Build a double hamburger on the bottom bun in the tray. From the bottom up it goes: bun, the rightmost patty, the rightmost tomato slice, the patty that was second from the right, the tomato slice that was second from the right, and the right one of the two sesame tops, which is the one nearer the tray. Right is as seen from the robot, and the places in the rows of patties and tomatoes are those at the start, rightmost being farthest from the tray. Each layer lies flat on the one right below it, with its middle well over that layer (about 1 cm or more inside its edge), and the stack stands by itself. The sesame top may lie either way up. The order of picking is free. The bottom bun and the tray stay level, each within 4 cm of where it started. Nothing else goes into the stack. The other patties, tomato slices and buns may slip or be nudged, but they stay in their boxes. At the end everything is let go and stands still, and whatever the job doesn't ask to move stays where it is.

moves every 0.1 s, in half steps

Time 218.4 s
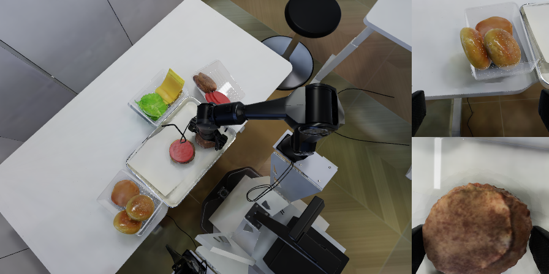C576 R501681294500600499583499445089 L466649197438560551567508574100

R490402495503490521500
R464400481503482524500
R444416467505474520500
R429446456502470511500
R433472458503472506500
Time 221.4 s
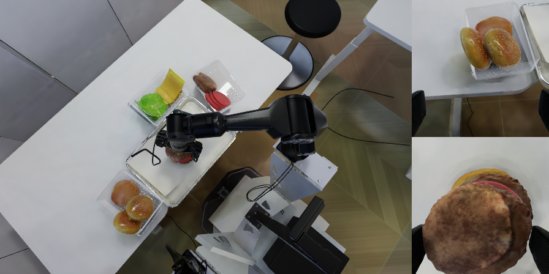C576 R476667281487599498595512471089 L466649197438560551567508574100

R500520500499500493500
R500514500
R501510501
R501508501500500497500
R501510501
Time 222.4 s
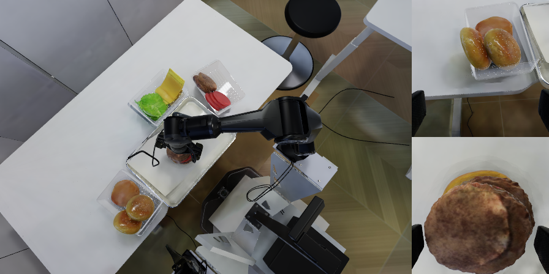C576 R476671280490600498595509471098 L466649197438560551567508574100

hold
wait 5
R504456502499500511500
R507412505499502523500
R524412527499508520500
R540434548498516513500
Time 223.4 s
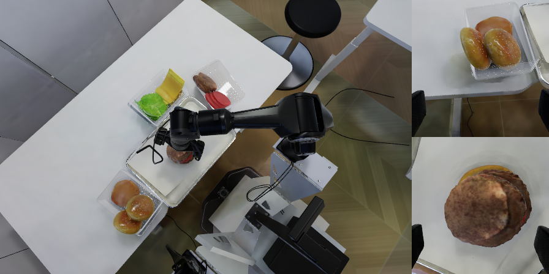C576 R477660282481598498594518470098 L466649197438560551567508574100

R552462564496522504500
R557480570494526500500
R559484568492528500500
R557486567492528500500
R556488565490530501489
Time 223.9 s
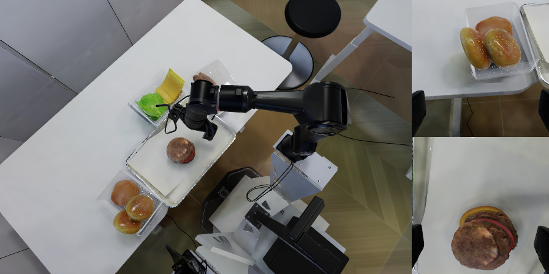C576 R487656297480598499587517453096 L466649197438560551567508574100

R556490565490532501489
R551492557490528501494
R551494557489530502500
R552496558486534502500
R541498543489526502500
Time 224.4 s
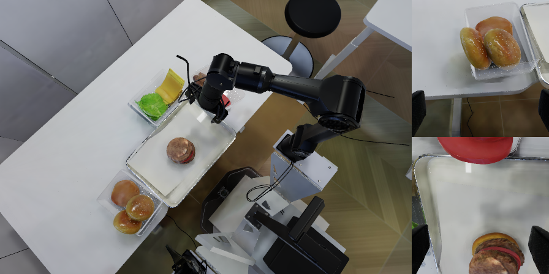C576 R497654311479598497574514434088 L466649197438560551567508574100

R541500543489528502500
R547502549486532502500
R552506558481538503500
R553510560481540503500
R551514557481540503500
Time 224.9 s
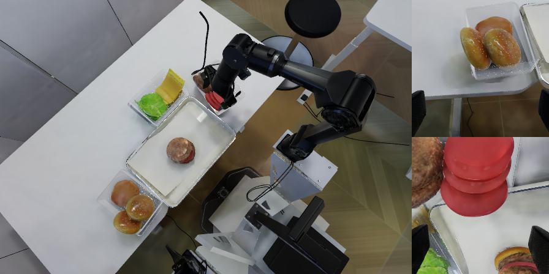C576 R506656324477597494554508416088 L466649197438560551567508574100

R548514554480540505500
R544516549478538506500
R540520545478538506500
R531528531473536506500
R523536523468534507500
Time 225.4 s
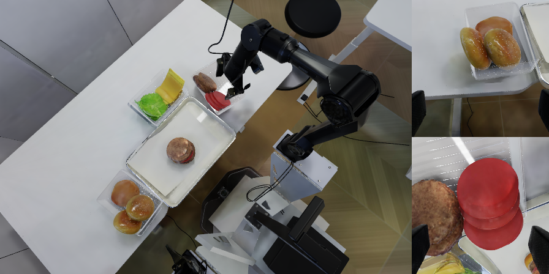C576 R515659335471595488530497405088 L466649197438560551567508574100

R512544508466528507500
R506544497467524505500
R500538492471518504500
R499532490476514503500
R498528491480510502500
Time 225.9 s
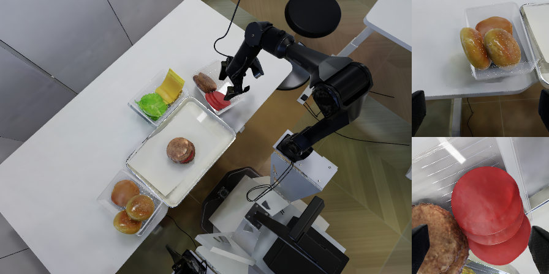C576 R516666336466591476516480403088 L466649197438560551567508574100

R499526490483508502500
R499524490483508502500
R501524489483508502500
R499522490484510501500
R499520490487508501500
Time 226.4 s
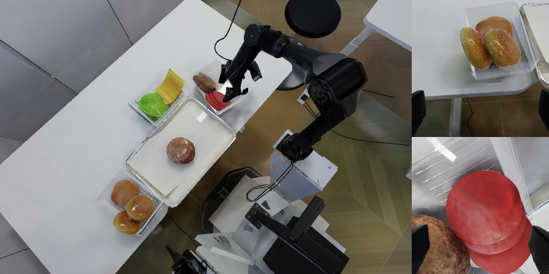C576 R515669335464588470513473405088 L466649197438560551567508574100

R500514492490506501500
R502510493493504501500
R502506496494504500500
R500506494494504500500
R500506494494504500500
R502504496
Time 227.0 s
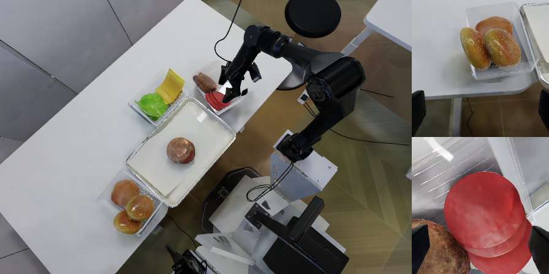C576 R515670335463587468512470405088 L466649197438560551567508574100

R502504496
R502504496
hold
hold
hold
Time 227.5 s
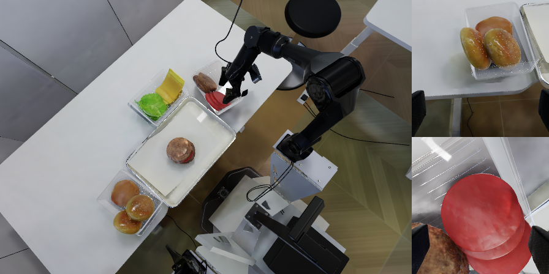C576 R515671334463587467511469406088 L466649197438560551567508574100

hold
R496490496507490507460
R491482490511480515460
R487476488516472521460
R485470486519468524462
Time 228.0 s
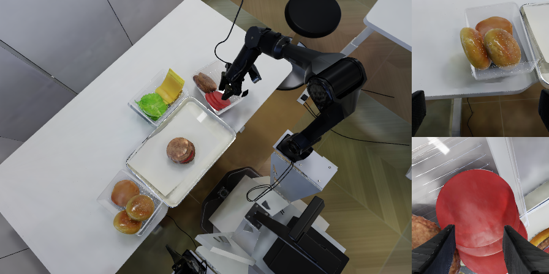C576 R514670333461586466521473406033 L466649197438560551567508574100

R482472486520466522475
R481474485520466522491
R483478483519466524500
R483482483519464524500
R481486485517464522500
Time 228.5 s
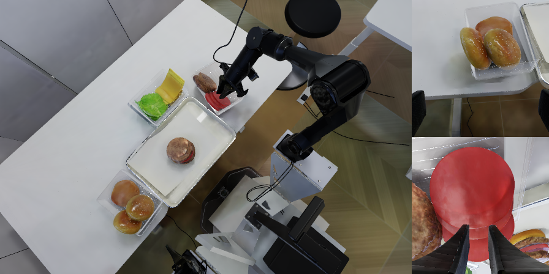C576 R512667330456583465545487412017 L466649197438560551567508574100

R480490483517464522500
R481496485515466519500
R484502485512470519500
R485506489509474516500
R485510489505482509500
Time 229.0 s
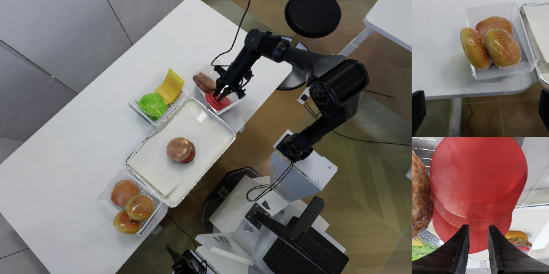C576 R509667328453579461563499422017 L466649197438560551567508574100

R486512491501488504500
R488510492500492500500
R490506495
R492500497
R494498500
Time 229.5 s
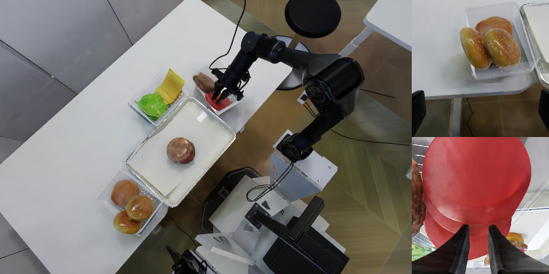C576 R508669326454579458566498424017 L466649197438560551567508574100

R494498503
R494498503
R494498503
R494496503
R496496504
R498498504
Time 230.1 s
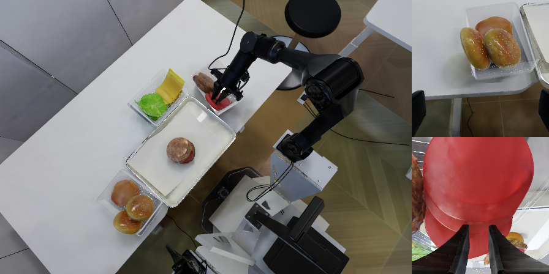C576 R507669326455579458566498425017 L466649197438560551567508574100

hold
hold
hold
R504506507
R511514512
R512518513
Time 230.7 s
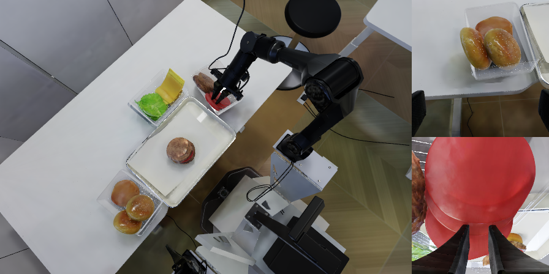C576 R508669326455579458567500426017 L466649197438560551567508574100

R515520514
R515522514
R516524512499502499500
R518524511
R516524509
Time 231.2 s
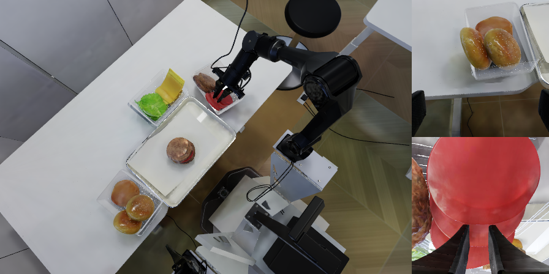C576 R509671329454579458568501427017 L466649197438560551567508574100

R514522506
R511518503
R510514502
R508514500
R510512499496504496500
R509512498
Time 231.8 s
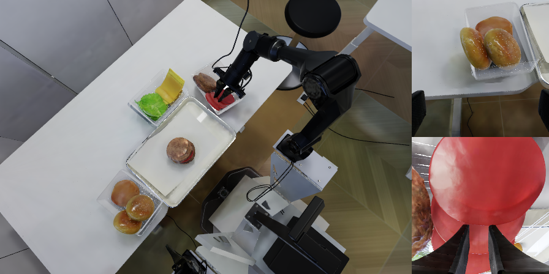C576 R510672329454579458568501426017 L466649197438560551567508574100

R507510499
R506508497
R503508497
R503506497
R503506497
R508490503503502500500
R512474508507506502500
R516472515505516490540
R515470519505522482540
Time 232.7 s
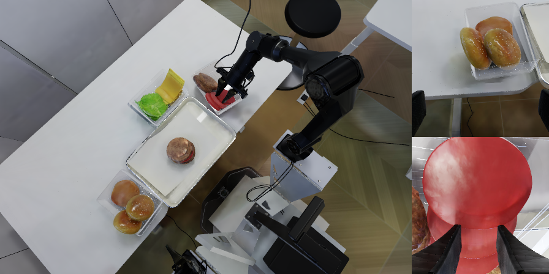C576 R513673330456581460563496422040 L466649197438560551567508574100

R510470523506528476540
R506468524507528475536
R502470523507528475523
R502474520507530475509
R499478517506530473500
